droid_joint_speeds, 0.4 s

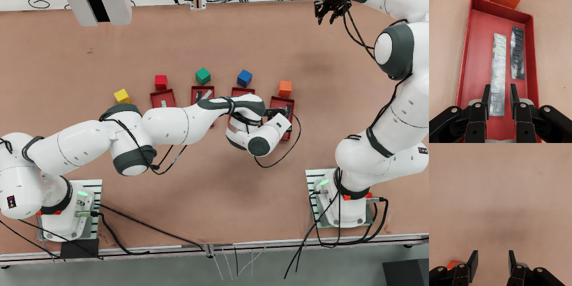R joints -5 13 6 -105 -2 118 2, 620 -515 249, 0 0 -100, -1 -100 0, 44. L joints -74 70 -1 -56 60 147 -116, 279 -320 25, 57 -40 -72, -21 -92 34, 26. Camera -308 -25 1214, 40 -2 -92, -5 -100 0

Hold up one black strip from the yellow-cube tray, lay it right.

[0.00, 0.00, 0.00, 0.00, 0.00, 0.00, 0.00, 0.49, 0.05, -0.23, -0.08, -0.17, -0.06, -0.06, 0.14, 0.70]
